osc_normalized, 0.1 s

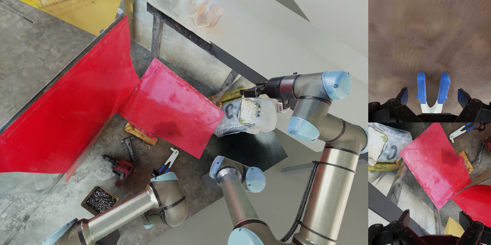R 377 -459 863, 48 1 -88, -1 100 1, 88. L 211 -76 35, 27 -47 -84, 87 49 0, 87. Camera 228 62 1422, 20 -32 -93, -43 -88 21

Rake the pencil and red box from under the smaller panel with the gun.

[0.000, 0.000, 0.000, 0.000, 0.000, 0.000, -1.00, 0.002, -0.002, 0.003, 0.003, -0.002, 0.001, -1.00]
